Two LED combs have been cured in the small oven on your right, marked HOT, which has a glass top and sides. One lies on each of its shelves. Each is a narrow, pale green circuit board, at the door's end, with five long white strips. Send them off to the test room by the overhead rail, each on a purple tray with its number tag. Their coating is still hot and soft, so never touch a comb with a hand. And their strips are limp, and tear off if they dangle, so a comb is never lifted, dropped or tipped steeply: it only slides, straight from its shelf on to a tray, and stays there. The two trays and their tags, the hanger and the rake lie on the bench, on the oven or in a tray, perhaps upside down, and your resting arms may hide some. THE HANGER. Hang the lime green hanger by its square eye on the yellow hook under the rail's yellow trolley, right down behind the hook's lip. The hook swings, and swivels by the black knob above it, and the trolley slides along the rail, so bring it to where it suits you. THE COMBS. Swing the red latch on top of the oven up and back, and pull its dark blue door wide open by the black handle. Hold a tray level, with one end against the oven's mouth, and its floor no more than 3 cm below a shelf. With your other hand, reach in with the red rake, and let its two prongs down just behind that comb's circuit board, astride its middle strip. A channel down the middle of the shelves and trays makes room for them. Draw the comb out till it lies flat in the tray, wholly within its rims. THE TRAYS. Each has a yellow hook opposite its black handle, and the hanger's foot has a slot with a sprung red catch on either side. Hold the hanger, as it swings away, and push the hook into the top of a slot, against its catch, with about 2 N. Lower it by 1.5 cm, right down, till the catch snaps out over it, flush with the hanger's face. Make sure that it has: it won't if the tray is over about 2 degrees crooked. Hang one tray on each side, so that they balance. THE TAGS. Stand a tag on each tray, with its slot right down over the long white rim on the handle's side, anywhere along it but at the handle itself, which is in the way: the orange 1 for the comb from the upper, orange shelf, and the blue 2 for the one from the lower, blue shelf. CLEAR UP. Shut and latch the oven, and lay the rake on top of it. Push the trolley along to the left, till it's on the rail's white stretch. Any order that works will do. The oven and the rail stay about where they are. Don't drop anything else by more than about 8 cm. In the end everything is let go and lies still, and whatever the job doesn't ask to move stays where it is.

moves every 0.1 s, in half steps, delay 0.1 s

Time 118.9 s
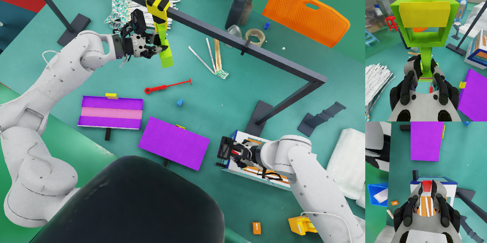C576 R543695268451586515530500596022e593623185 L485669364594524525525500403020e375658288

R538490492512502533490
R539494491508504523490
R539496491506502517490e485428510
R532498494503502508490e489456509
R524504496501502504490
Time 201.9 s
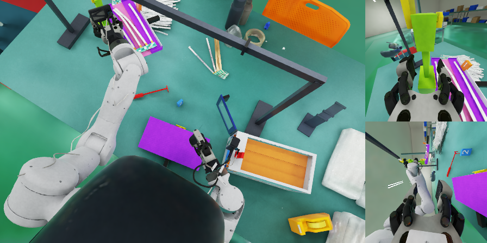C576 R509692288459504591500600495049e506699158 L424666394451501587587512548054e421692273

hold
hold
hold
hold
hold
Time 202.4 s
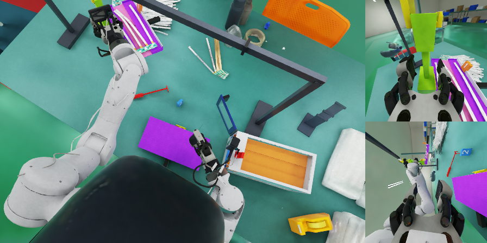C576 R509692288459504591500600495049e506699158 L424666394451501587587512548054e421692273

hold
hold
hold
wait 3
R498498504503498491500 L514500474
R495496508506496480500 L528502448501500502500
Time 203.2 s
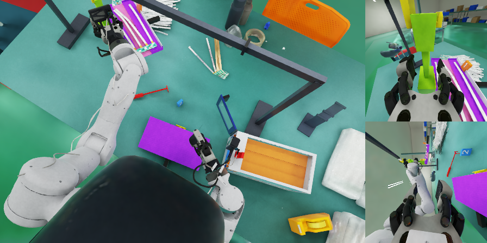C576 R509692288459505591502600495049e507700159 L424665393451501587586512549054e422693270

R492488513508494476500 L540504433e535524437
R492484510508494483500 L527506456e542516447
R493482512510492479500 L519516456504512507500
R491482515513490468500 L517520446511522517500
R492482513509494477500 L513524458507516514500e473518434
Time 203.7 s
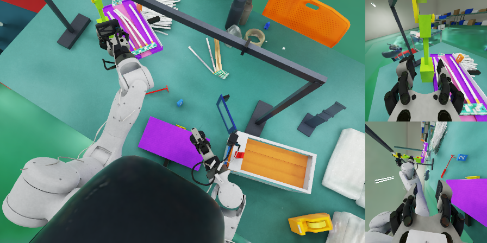C576 R508692291455510589523597501049e513701161 L432667379458494591589515542054e423697258

R492482513510492475500 L508522468508516516472e474510438
R491482515511490466500 L506524465510522520472
R490478518515490461500 L503534460511526524482
R489480517515488461500 L506530458514528525500
R489480517514488462500 L509530458512528526500e431490442
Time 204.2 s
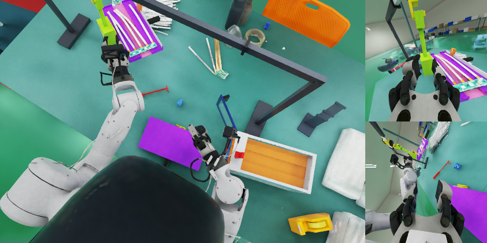C576 R507690294453516587548587510049e523702165 L434671371480478595593527526027e409698243

R491482515514488462500 L507530460512526526500e437484448
R490482514515488461500 L503530460513526523500
R490484514514488460500 L505532461512526526500
R490484514515490461500 L504534459512526526500
R492482513515490461500 L505534461512528526500
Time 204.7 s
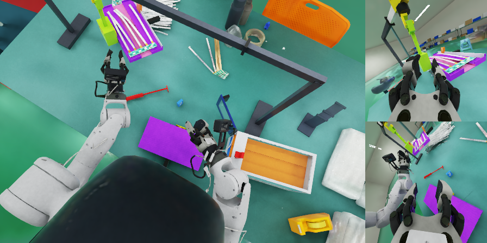C576 R506688297453523585573564523049e533702171 L437677360509464593589544508027e392693234

R492484510515490461500 L505534461512526526500
R492484510515488461500 L505534461512526526500
R493488507515490461500 L505536461512526526500
R494488509515492461500e521496517 L504536462514526525500
R493488507515490461500e518496517 L505538461513528523500
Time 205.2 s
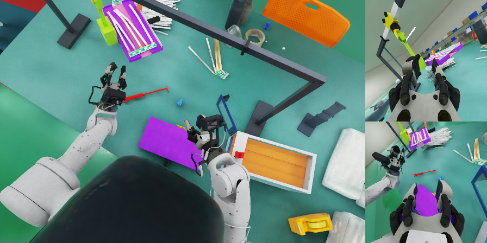C576 R506687300457530585588533533049e541701175 L440685350539458582578563494027e380687232

R493488507514490462500 L505538461511528524500
R496490505515492461500 L504538462512526526500
R495492503516492463500 L505538461514526525500
R495494503516492463500 L505540461514526525500
R495496503515494461500 L506540462514528525500
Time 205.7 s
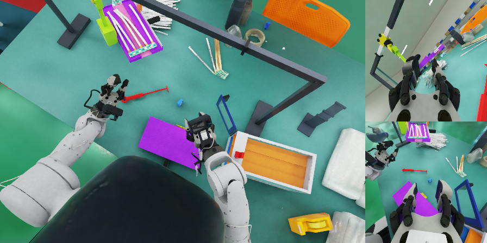C576 R507687302463533587592498540049e546699177 L442693340566460564561578486027e373682235

R497496502515494461500 L508542461512528526500
R496496501516494463500 L508542461514526525500
R497498499516494463500 L507542460514526525500
R494500499516494463500 L506542462514528525500
R496500501516496463500e509496496 L506542462514528525500
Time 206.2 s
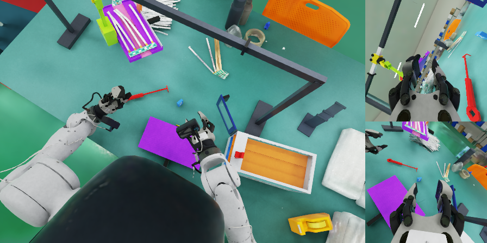C576 R509687302472532591584463539049e551697177 L444704329587471540538591484027e369679241

R494502499515496461500e508496497 L508544461514528525500
R493504497516496463500 L507544460513528523500
R494504499516494463500 L506544462514528522500
R497506499515496464500 L508546461515528523500
R498506501516498463500 L508546461515526523500
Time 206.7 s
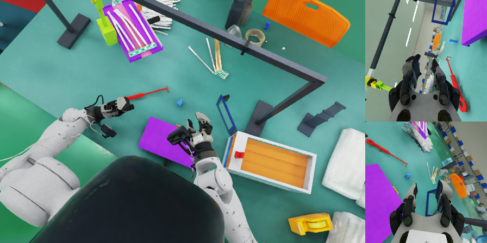C576 R510689303482526595566432532049e555696175 L446715319598487514515598490027e367676249

R496508501516498463500 L505546461514528525500
R496510498515500464500 L504546459514528525500e491480537
R496508498515500464500e501498494 L505544461515528523500e492480539
R494508499516500463500 L506548458513528523500
R496512501514500467500 L506544462511526521500
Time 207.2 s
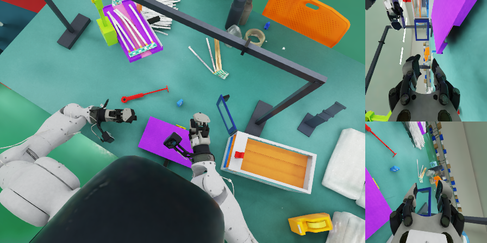C576 R511690303491516598540410518049e557694174 L448727308599508490493600502027e366673256

R494512499512500471500 L505536468512524518500
R496506501509500477500 L504526476510518515500
R496504501507500481500 L502520482508514512500
R498502501506502484500 L502518482507512510500
R497502499506502487500 L502516484505510508500e497488517
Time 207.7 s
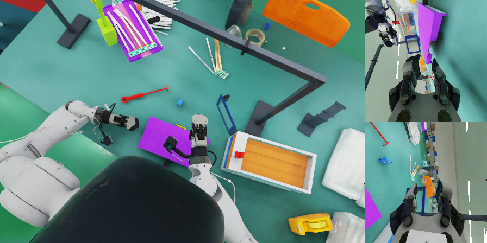C576 R511692303495509600521403510049e558694174 L449735302595522476480597512027e366672260

R496502501505500490500 L501512487504508507500e497488517
R494500502503500491500 L500512488503508505500
R496500501502500492500e489506498 L501510490503508505500
R494498502503500493500e488506496 L499510491503508505500
R496500501 L498504494
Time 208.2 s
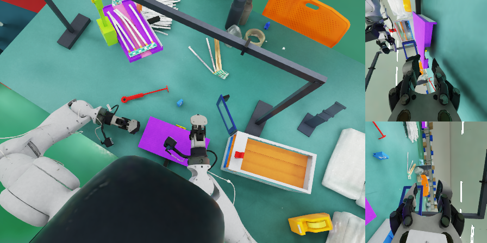C576 R511693303497506600514401506049e557694174 L450738300592527471477596516027e366671262

R497502502508500483500
R498504501513502468500
R498508501507502478500
R496502501501500494500e492504498
R496496501e492504498
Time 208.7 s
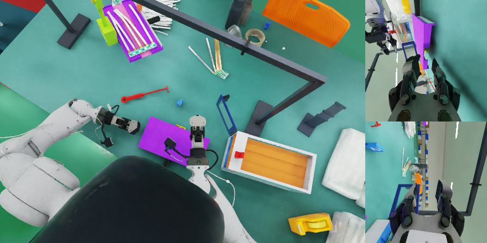C576 R512694303499500600500400500049e557694175 L450738300591528470477596517027e366671262

R494496502
R494496502
R496496501
R496498501
hold
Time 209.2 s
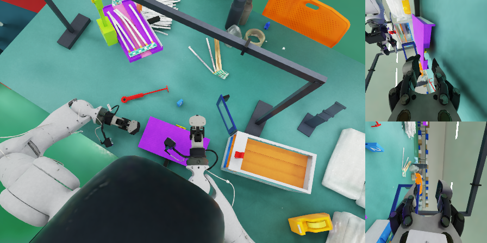C576 R512693303499500600500400500049e556695174 L449738299591528470476596517027e366671262

hold
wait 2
L513502494
L526502488501498502500
L531502485
L531500485
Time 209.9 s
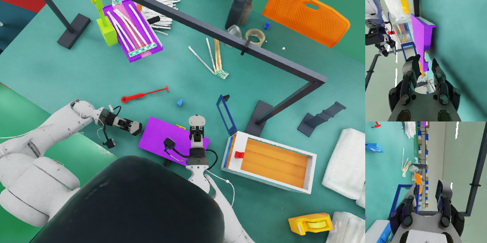C576 R511693303499500600500400500049e556695174 L453738298591529471475595517027e366671262

L519500492
L517500494
L518500495
L522500493
L512500497
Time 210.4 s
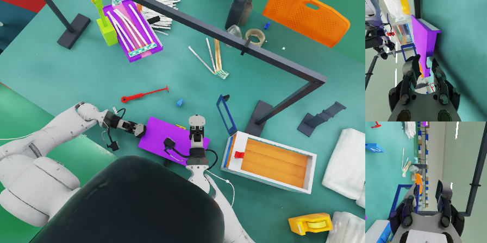C576 R511693303499500600500400500049e556695174 L457739295591529471475595517027e366672261

L511498498
L513498498
L517500496
L516500495
L512500497
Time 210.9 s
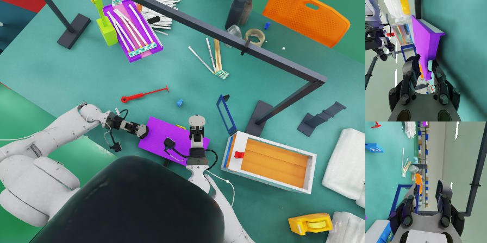C576 R511693303499500600500400500049e556695174 L460738294591529470475595517027e367673260

L509500499501498497473
L506500501502498499473
L503500501500500500485
L498502501498500501493
L498504501498500501493
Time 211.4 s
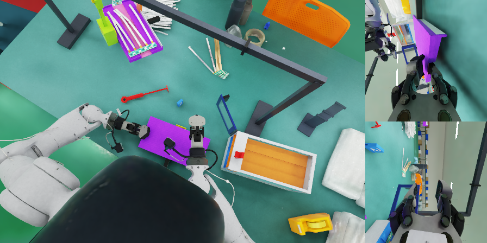C576 R511693303499500600500400500049e555695175 L461738294592528471477596518008e367673260

L498504501498498501493
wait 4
R493528504500506500500 L498482501503498508493
R484556508502512499500 L498462501504496517493
R480558506498510501500 L497462499505500516493
R478558507497512502500 L497468499515496505493
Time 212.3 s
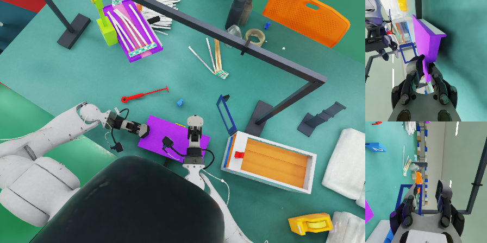C576 R509701304505500600499400500049e551697176 L461733295590536474468593517008e362668259

R480562510501514502500 L497468502525490498493
R478556507498510501500 L496474501519490497493
R480558506498512501500 L496478501520490494493
R479562509501514502500 L496480505525488491493e482472483
R478558507498510501500 L498484504519492492493e486476493
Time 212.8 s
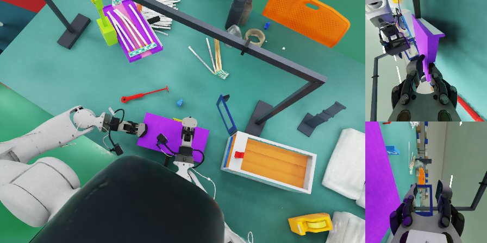C576 R505715306516499599500400499049e541701180 L460728297593536492468589533007e357661254

R489528502 L494482506519490492493
R498506501 L493476514525482486493
R502504499 L488472525520474482493
L485470531514470481494e496500457
L483468540509468480494e496498469
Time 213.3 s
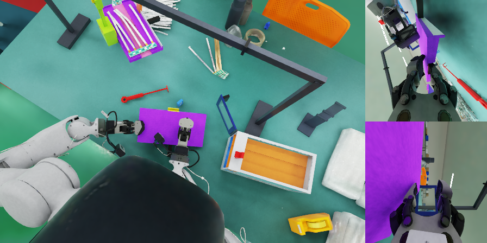C576 R504718307518499598500400499049e537702182 L457724303595526515469586542005e355660245

L481470541501470480495
L480472546496470479500
L481472551494468480500
Re509498506 L484472549491470479500
Re509498506 L487470546489472476498
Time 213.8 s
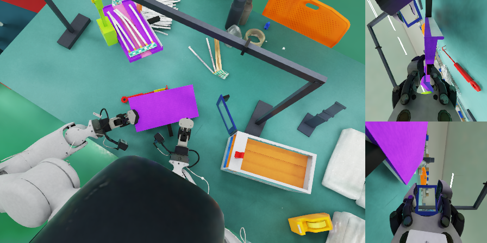C576 R504718307519500598500400500049e537702182 L451719314590513541473592530003e356662239

L498474544488472474498
L507476541486474475498
L531482525483480473498e516526502
L549484513483484473498e519530507
L542488502488494482498
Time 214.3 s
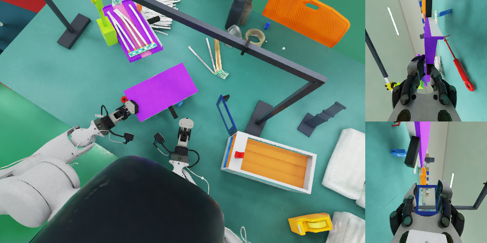C576 R504718307518499598500400499049e537702182 L454717323581505559487599510003e359667237

L536486496493498486498
L534490497493500490498
L534490494493500490498
L528488496496500491498
L524490496498500489498
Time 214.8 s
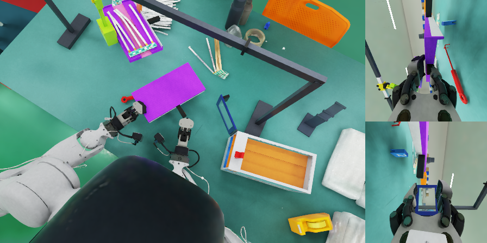C576 R504718307518499598500400499049e538702183 L460717321580504559493600503003e362671237

L521488499499500491498
L519488500497500492498
L518488498497500492498
L518488498500500493498
L518488498498500494498
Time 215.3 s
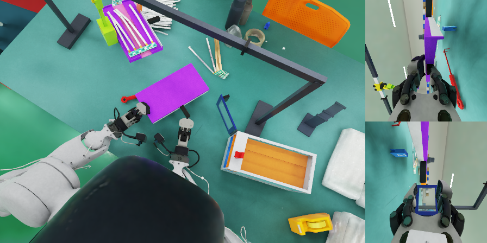C576 R504718307518499598500400499049e538702183 L464718321580502560497600500003e364673237

L512488500
L508486502
L504486502
L504488502
L504488502
L504488502
L503490501
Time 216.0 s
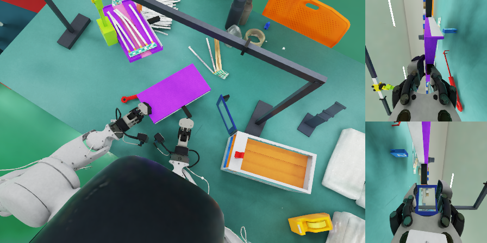C576 R504718307518499598500400499049e538702183 L465717321580502560498600499003e365674237

L503494501
L503496501
hold
hold
hold
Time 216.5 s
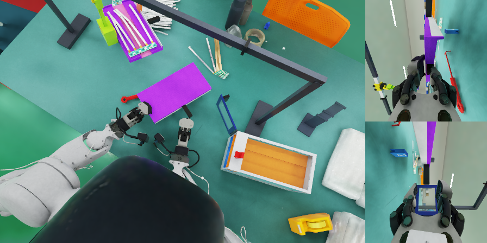C576 R504718307518499598500400499049e538702183 L465716321580501560499600500003e365674237

hold
R506500517499496503500
R512500530499494503500
R516496525
R510498522
R503498522501498502500
R504496524
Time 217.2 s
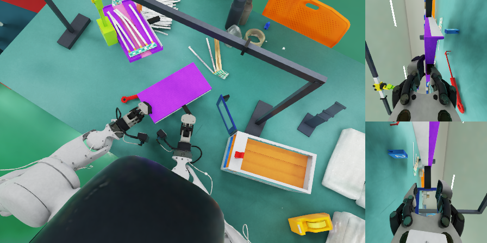C576 R506719313515500599501400500049e539701186 L465716321580501560499600500003e365674237

R505496516
R503496512
R500498512
R500498514
R500498514
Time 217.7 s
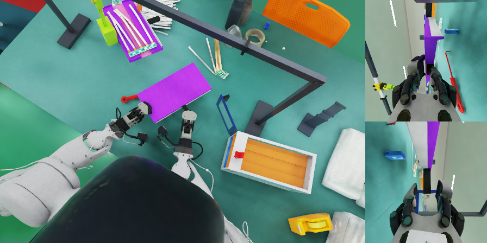C576 R507719316515500599501400500049e538701188 L465716321580501560499600500003e365674237

R503496515
R500496512
R500496507500500500460
R499498503500500500460
R499498503500500500463
